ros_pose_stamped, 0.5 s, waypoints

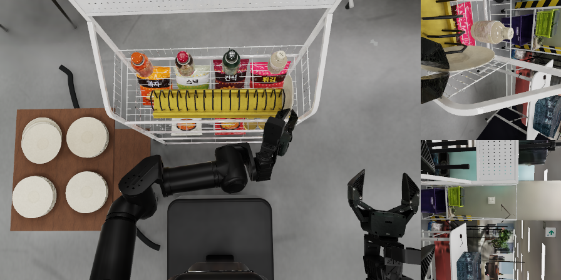R 319 -410 365, 100 -10 -1, -10 -100 0, 94. L 496 -239 140, 72 -45 -53, -36 -89 26, 5. Camera 313 -10 1097, 10 3 -99, -1 -100 -4
right_pose: {position: {x: 0.3187, y: -0.4096, z: 0.3649}, orientation: {x: 0.708, y: -0.034, z: 0.704, w: 0.035}}
right_gripper: {position: 0.0942}
left_pose: {position: {x: 0.4957, y: -0.2387, z: 0.1402}, orientation: {x: 0.868, y: -0.105, z: 0.441, w: 0.205}}
left_gripper: {position: 0.0048}

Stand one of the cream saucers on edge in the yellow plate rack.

right_pose: {position: {x: 0.3188, y: -0.4094, z: 0.3647}, orientation: {x: 0.708, y: -0.034, z: 0.704, w: 0.035}}
left_pose: {position: {x: 0.4798, y: -0.2322, z: 0.1518}, orientation: {x: 0.869, y: -0.104, z: 0.437, w: 0.205}}
left_gripper: {position: 0.0151}
